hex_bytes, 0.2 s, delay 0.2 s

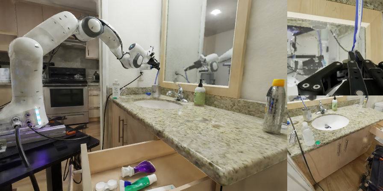R 132 -71 1300, 66 43 62, -69 1 72, 7. Camera 192, 0 14 99, 100 -3 0

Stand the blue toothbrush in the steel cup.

9588008AB800800800FE9
